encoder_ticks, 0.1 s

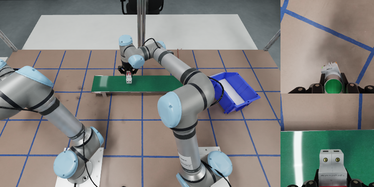R joints 118 -54 68 -104 -90 28, 586 89 86, 0 0 -100, 0 -100 0, 37. L joints -36 -116 -94 -59 90 29, 479 796 17, 0 0 -100, 41 -91 0, 28. Camera -106 10 956, 53 0 -85, 0 -100 0
3393,1431,2820,860,1023,2367,37,1642,728,975,1382,3067,2383,28

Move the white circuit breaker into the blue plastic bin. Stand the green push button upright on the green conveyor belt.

3335,1319,2892,896,1020,2404,0,1600,824,990,1272,3068,2375,0
